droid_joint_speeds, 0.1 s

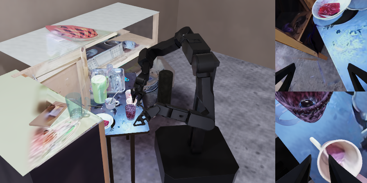R joints -52 23 88 -100 -53 -25 60, 393 13 67, 27 31 -91, 81 -59 4, 32. L joints -3 -23 -2 111 4 -15 -54, 411 270 99, 77 -1 -63, -33 -87 -38, 99. Camera 544 1569 1232, -9 -82 -56, -99 11 0

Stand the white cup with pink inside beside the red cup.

[-0.16, 0.05, -0.10, -0.31, -0.04, -0.12, 0.29, 0.66, 0.00, 0.00, 0.00, 0.00, 0.00, 0.00, 0.00, 0.01]
